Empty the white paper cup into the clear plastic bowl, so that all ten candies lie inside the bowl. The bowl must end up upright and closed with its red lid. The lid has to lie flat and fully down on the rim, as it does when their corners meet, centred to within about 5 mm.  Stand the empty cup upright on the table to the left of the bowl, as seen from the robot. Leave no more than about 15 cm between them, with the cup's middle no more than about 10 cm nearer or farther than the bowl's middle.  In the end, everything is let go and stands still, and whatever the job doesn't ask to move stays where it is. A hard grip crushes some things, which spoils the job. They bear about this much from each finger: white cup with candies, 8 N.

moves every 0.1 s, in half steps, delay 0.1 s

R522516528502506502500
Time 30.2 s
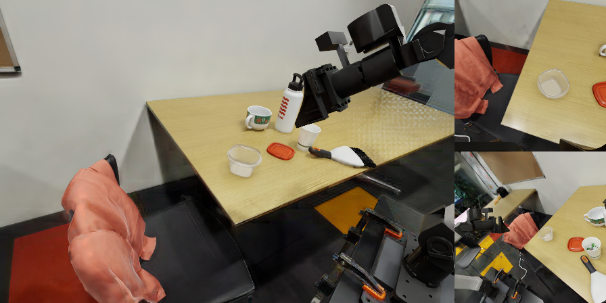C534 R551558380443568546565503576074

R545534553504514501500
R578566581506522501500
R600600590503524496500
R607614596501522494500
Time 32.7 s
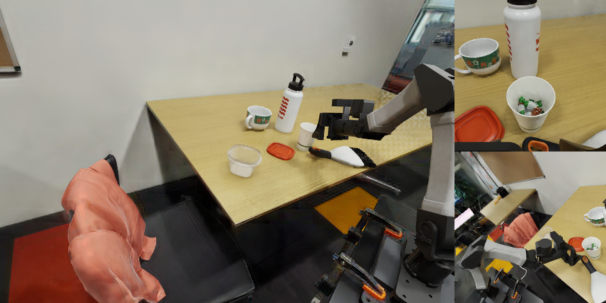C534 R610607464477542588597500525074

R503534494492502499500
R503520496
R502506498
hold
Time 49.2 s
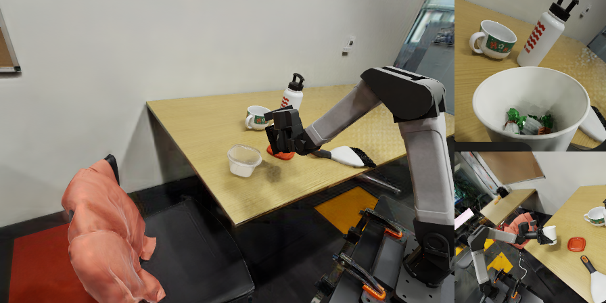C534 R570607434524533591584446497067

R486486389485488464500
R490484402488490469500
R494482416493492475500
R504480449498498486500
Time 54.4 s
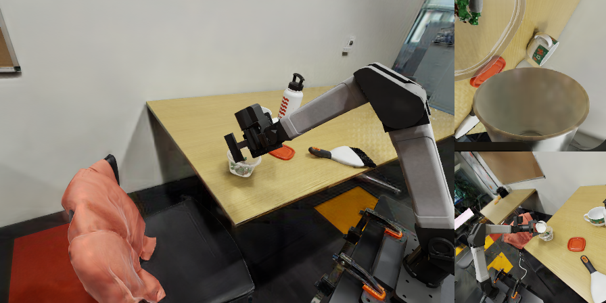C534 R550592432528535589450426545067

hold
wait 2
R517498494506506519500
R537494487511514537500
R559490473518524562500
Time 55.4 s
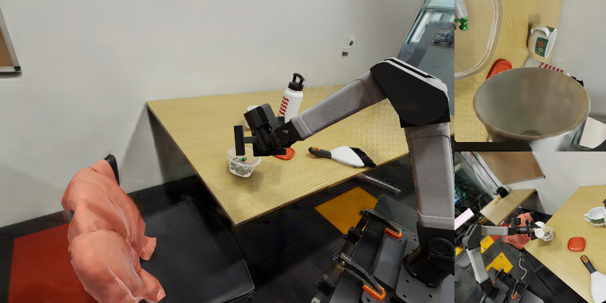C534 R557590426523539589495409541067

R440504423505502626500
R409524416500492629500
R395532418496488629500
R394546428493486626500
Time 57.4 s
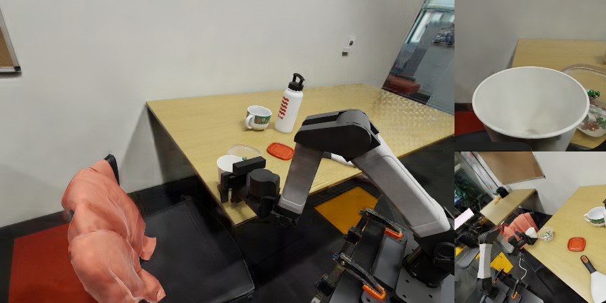C534 R516629401451517585586496551067

hold
R504504500500502502514
R504502498498502502507
R506502497498502502505
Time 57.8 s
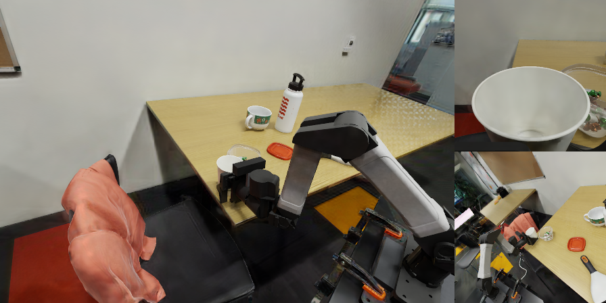C534 R516629401450517585586496551075

hold
R504500500
R504500500
R504500500
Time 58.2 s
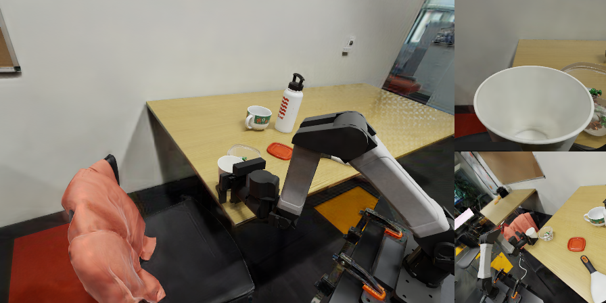C534 R516629401450516585586498551074

R504500500
R504500500
R504500500
R504500500
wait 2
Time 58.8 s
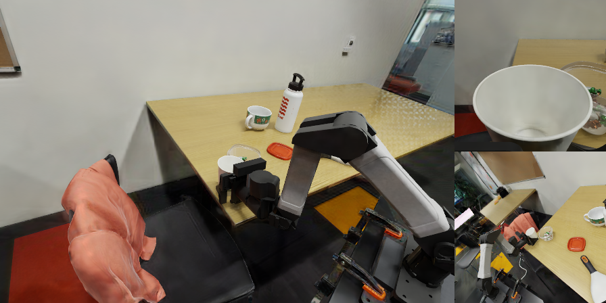C534 R516630401450517585586498551074

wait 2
R508496487
R517494472
R530482446
R536466431
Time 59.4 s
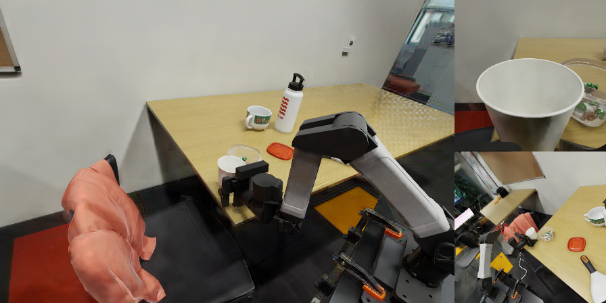C534 R520632396450519585586496552074

R542436428499504506500
R546418432497508512500
R555406471487522526500
R563406506478532537500
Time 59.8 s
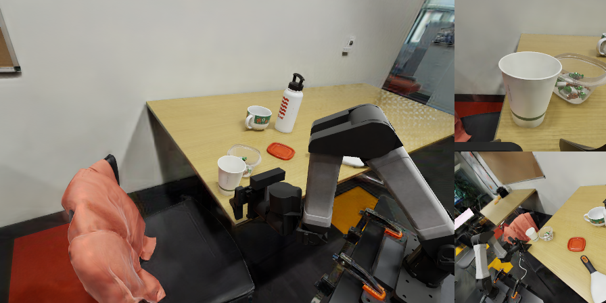C534 R528624383450522584586497551074

R570406546466542551500
R575404569459550561500
R570410580456552570500
R558414576457550578500
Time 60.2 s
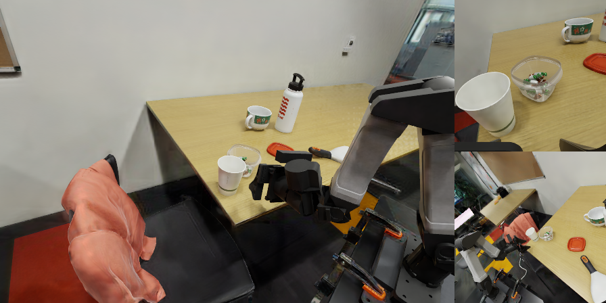C534 R545613392470533589595521524074

R546436575455546578487
R534450580455544578487
R519454588458542582486
R510452594462542581490
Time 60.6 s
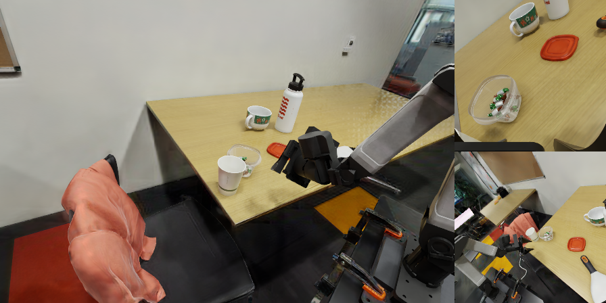C534 R560612403486550585586548486052

R510456594461542579485
R512458595461542577491
R514468599461542577487
R517484603457542574500
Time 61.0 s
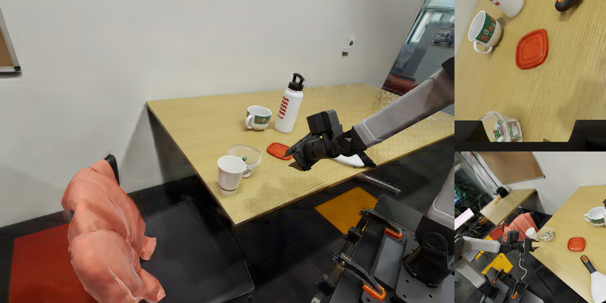C534 R568610417490564576558566452031

R519510604452540570500
R516518611454542570500
R514520615456542570500
R514520617456542568500
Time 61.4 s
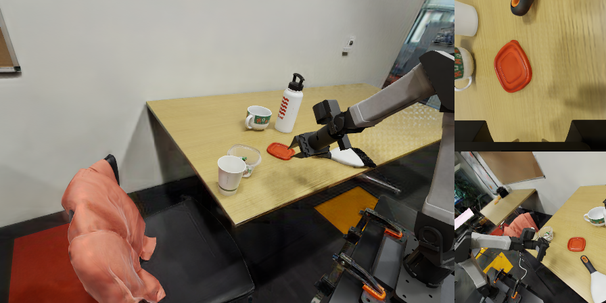C534 R576617433487579559521561423028

R511526603465536559500
R507530592474530552500
R497534559484516536500
R495538539489508524500
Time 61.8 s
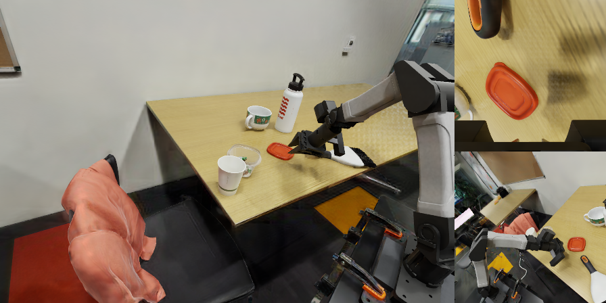C534 R578625446478584549493549413028

R493520521496502515500
R494502519499500510500
R498490518503500508500
R500488520503500506500
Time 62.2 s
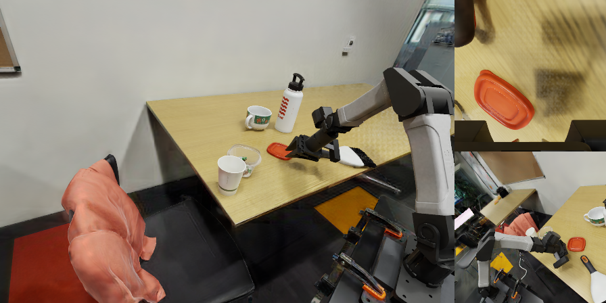C534 R577629446475585546490545411028

R500490518
R500490518
R503496512
R502504504
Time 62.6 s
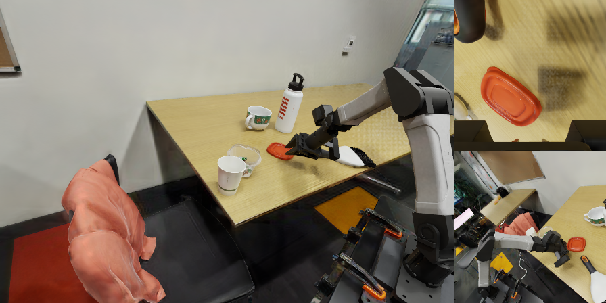C534 R577627449473584548489547412028

R502506500
R500504498
hold
hold
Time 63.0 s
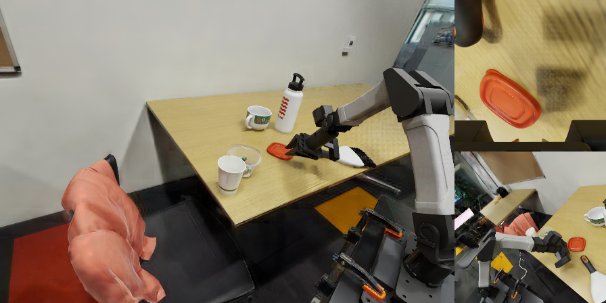C534 R577628449473584547489546412028

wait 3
R499516506
R497534510
R497542510
R500542504
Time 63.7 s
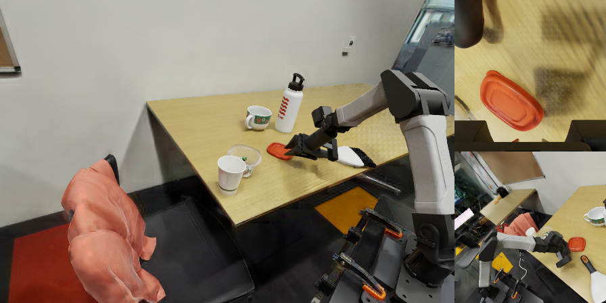C534 R577632450473584547489546412028

R500530502
R501518506
R501514506
R500516504
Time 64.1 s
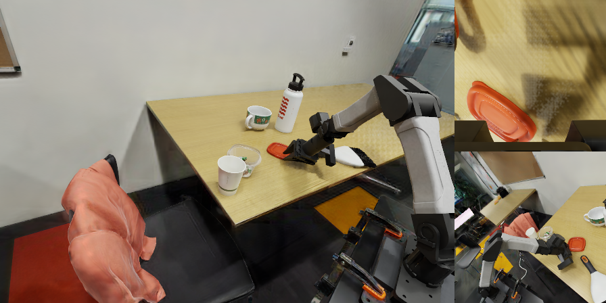C534 R577636450473584546489545411028

R502516502
R502514502
R502512502
R502512500
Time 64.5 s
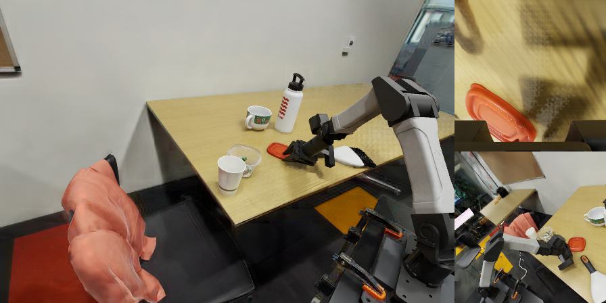C534 R577637450472584547489546412028

R502512500
R502512500
R502512500
R504512498
R504512498
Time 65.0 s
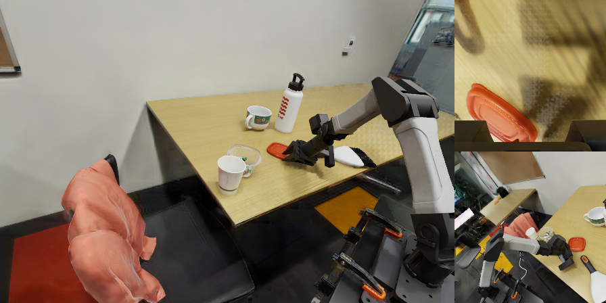C534 R577637451472583547489546412028

R503512496
R501512496
R501512496
R501512496
R501510496
R501512494
R501512496498502498495
R501512496498502498495
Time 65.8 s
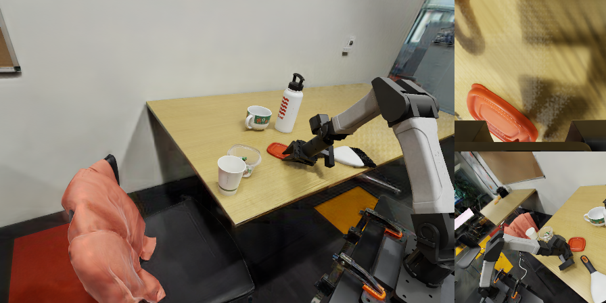C534 R577637451471583548489547412025

R501514492498502498492
R503512488500502496492
R503514488498502496492
R504512485496502497495
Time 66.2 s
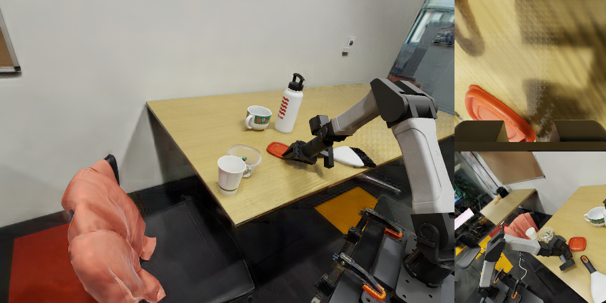C534 R577638452471582549488548413012

R506512485496502497495
R506512483496502497495
R504512483494500497495
R504512483494500497495
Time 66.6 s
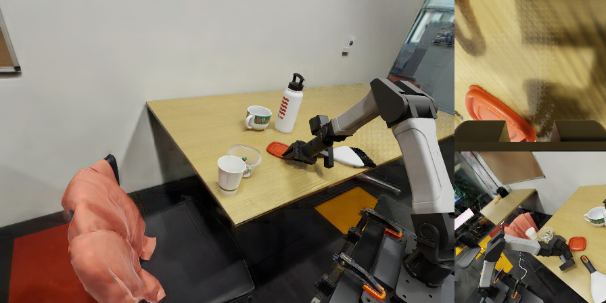C534 R577638452471582549488548413011

R504512481494500497506
R502510484
R504510483
R506510485
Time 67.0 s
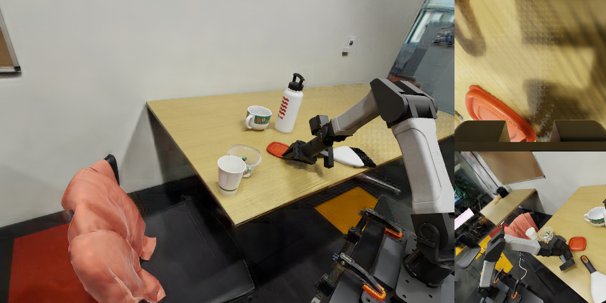C534 R577638452471582549488548413011

R506510485
R504508487
R504510487
R504508487
R504508487
R504508487
R504508487
R504508487
R504508487
R504508487
R505500489500500498500
R503492494502500498500
R499474492506500499500
R495456495512498499500
R496424500514498498500
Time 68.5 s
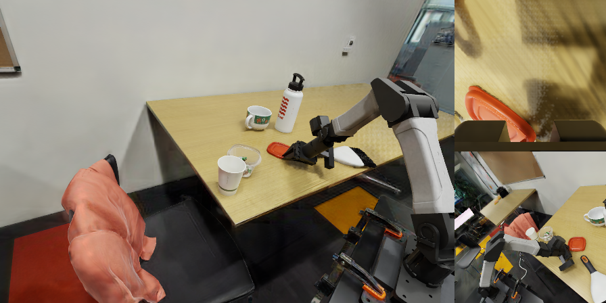C534 R578638450472582550487548413011

R493394509518498498500
R490358517520498500500
R486326530525496503500
R481312543527496507500
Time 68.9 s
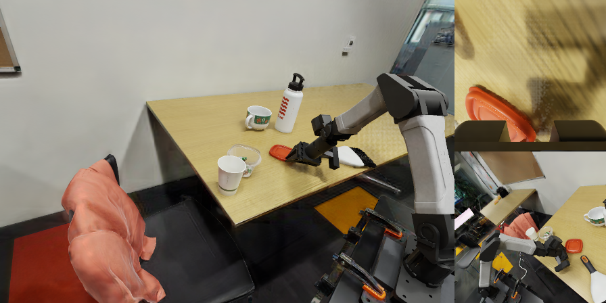C534 R579633445477586545489544411010

R480314547529494508500
R478346551531494510500
R478370551531494510500
R479388545530494510500
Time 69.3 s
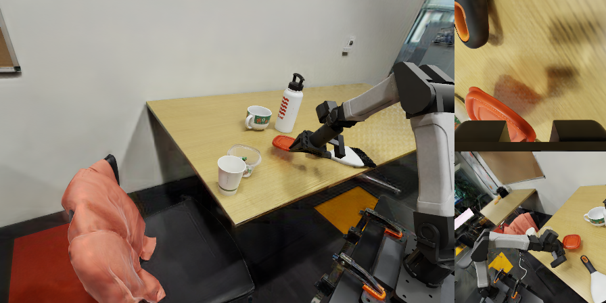C534 R579623445477586546489545411010

R479392545527494509500
R479394545527494509500
R479392545527494509500
R483402538525496509500
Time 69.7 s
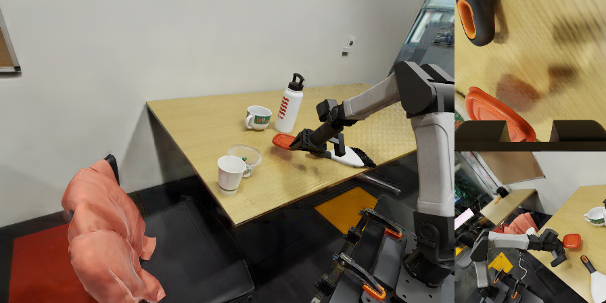C534 R579619448476584549489548413010

R485424528519496508500
R487460512511496507500
R492496499
R495514493
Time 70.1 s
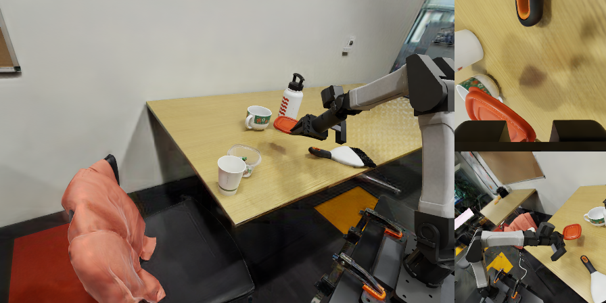C534 R577608453473577557488556418010

R499516492
R501516492
R501516494
R501516494
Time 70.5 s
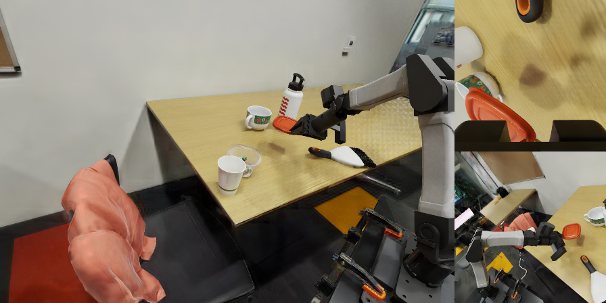C534 R577608453472577557488556418010

R503516494
R501516494
R501516494
R503514496
R501512496
R502510498
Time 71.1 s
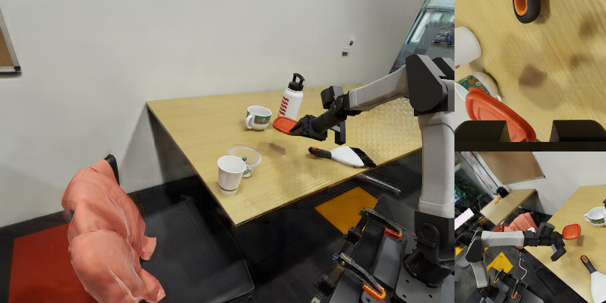C534 R577609452472578556488556418010

R502506500
R500506500
R500506500
R500506500
R500506500
R500506500
R500506500
R500504500
hold
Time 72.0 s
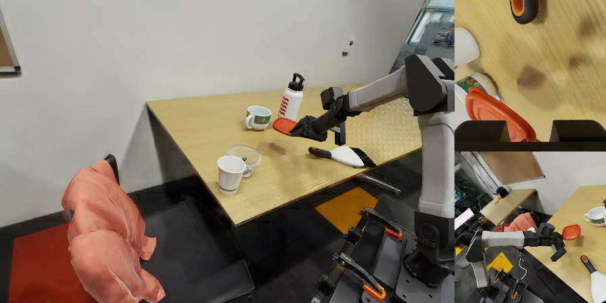C534 R577610452472578556489555417010

hold
hold
R484496482500498498500
R467494464500494498500
R446486436500492500500
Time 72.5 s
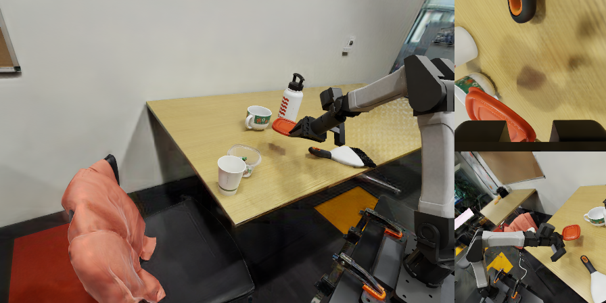C534 R575612449471579554490553416010

R432464426504490500500
R426436426510490503500
R423420433517490504500
R423426429517492504500
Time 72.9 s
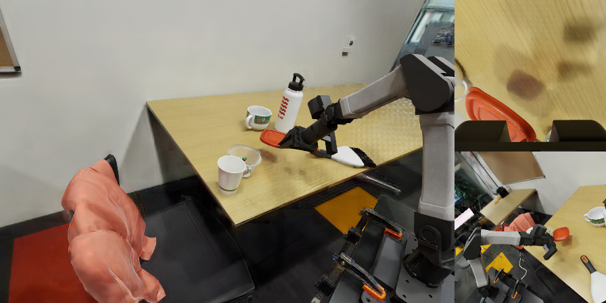C534 R561613434467581549500552414010

R424444421513492504500
R423456415508492503500
R423460415508494503500
R431462432511496505500
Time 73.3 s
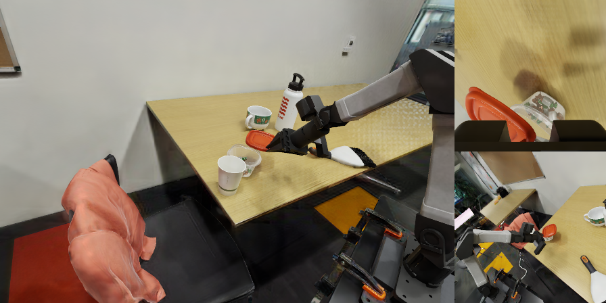C534 R546612417462580546509553415010

R439466447511498505500
R461480475509504505500
R475490495509506505500
R489496511506508503500
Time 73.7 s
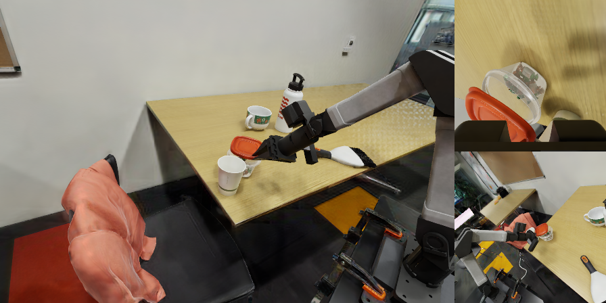C534 R536612408458578547512556418010

R497510512504508501500
R501520510502508500500
R503520506500506498500
R504514501498506498500
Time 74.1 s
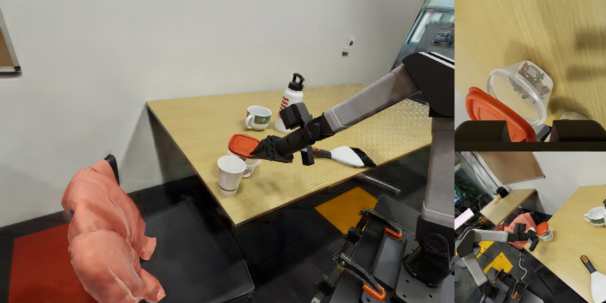C534 R535614410458577549510557419010

R504504503
R505498505
R505498505
R505498505
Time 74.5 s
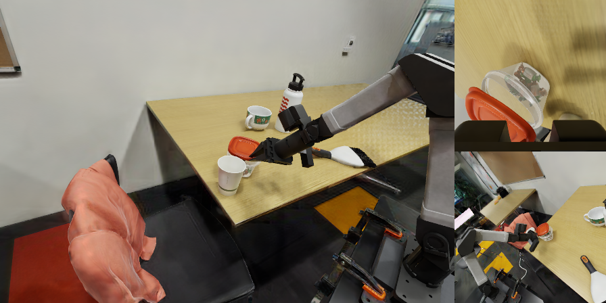C534 R535614410459577548509557418010

R504498503
R502498504
hold
R500496502
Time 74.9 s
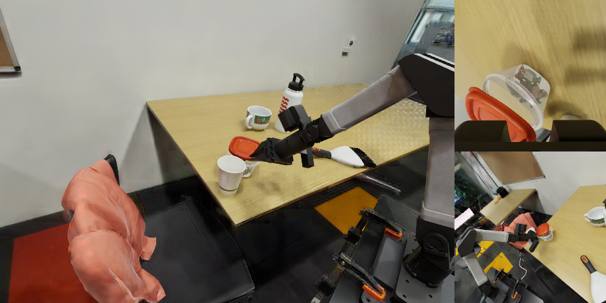C534 R535615410460577549508557418010

R500496502
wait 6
R505498505502502500500
R509502509502504498500
R507504509
R505506505
R505510505
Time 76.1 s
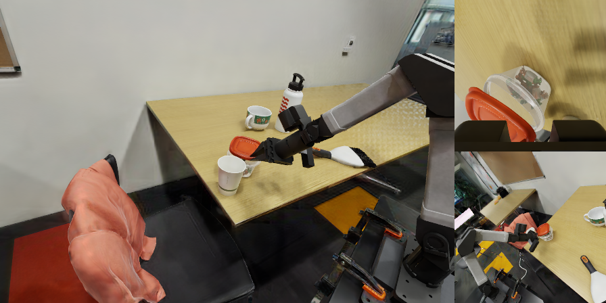C534 R536615411461577550508557418010

R503516506
R505520505
R506526503
R506526503
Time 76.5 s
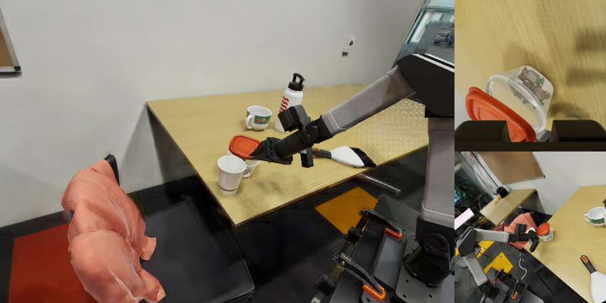C534 R535615411460576551507558419010

R506524503
R506522503
R507520505
R507518505
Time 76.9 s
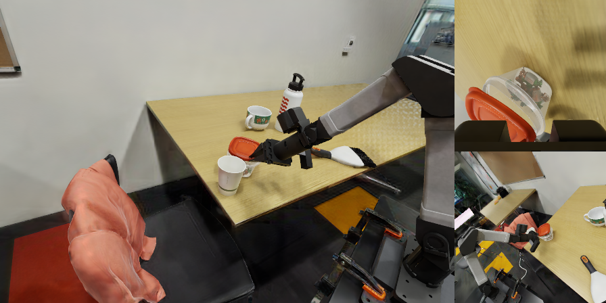C534 R535617412460577551507558419010

R505518507
R505516509494500497500
R505514509492500497500
R501506512490500497500
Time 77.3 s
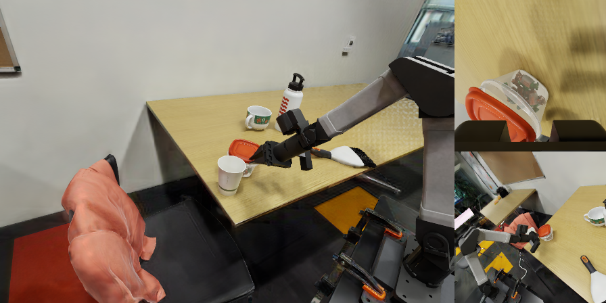C534 R536619411462579548509555417010

R496498515490500499500
R496498515488500501500
R496500515488500501500
R496500513490500503500
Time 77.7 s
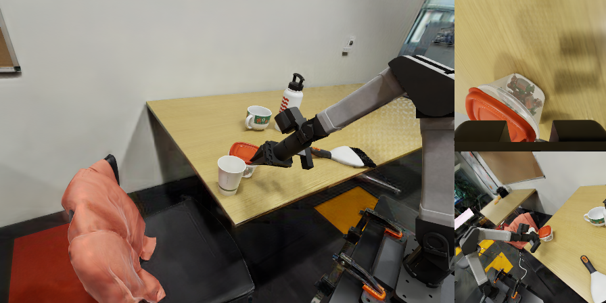C534 R537620411465583543510549414010

R494498513495500505500
R494498513
R496498513
R496498513
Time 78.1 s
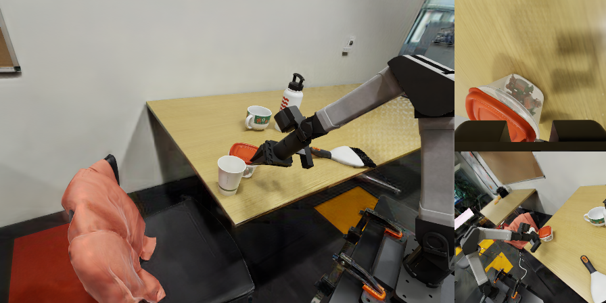C534 R537620411464583542510548413010

R497498508
R497500504
R498498502
hold
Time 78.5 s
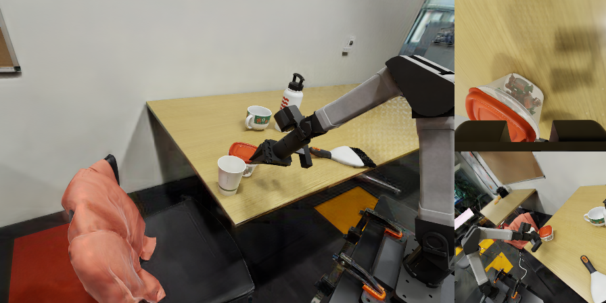C534 R536620412463583541509547412010

hold
hold
R500500502500500500517
R500500500500500500517
R502484498500500500509
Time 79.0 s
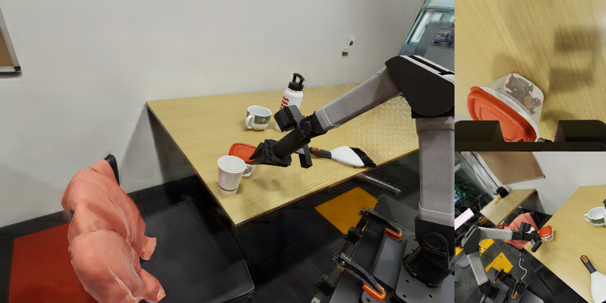C534 R536619413463583541509548412029

R505470493
R512436484502500500523
R514398482506500503523
R516370484511500507536
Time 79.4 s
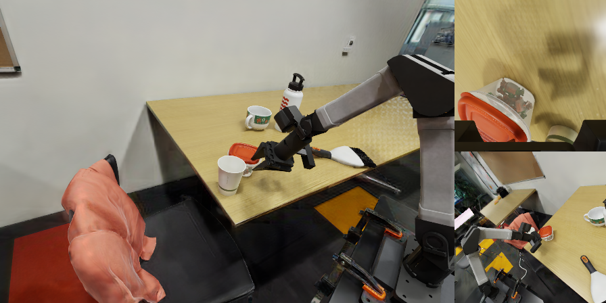C534 R539618408467587536511542410051

R518368482513500508524
R514410486511500507513
R507450491509500505500
R505480491
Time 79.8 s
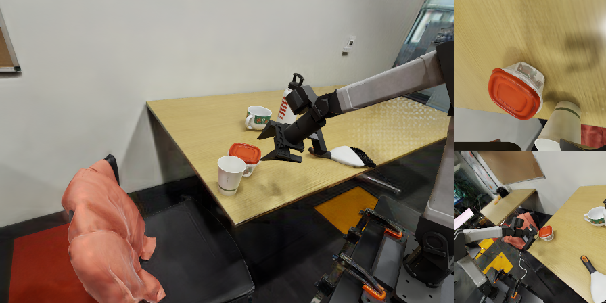C534 R540602408464584541509547412074

R507488491
R507488491
R507488491
R507488491
R505490493
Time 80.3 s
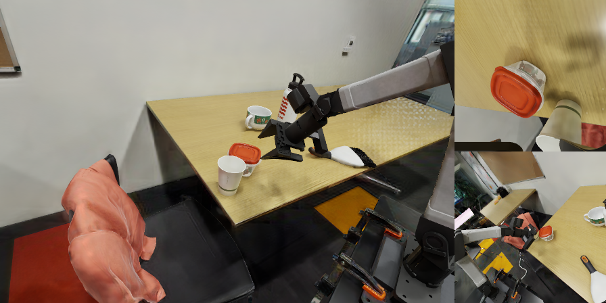C534 R541601407463583542508547412074

R503498496
R502502498
R502504498
hold
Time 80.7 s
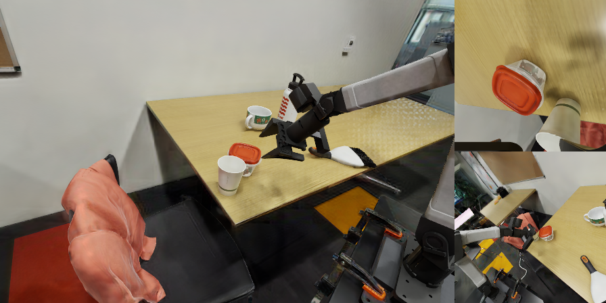C534 R541601407463583542508548412074

hold
hold
hold
hold
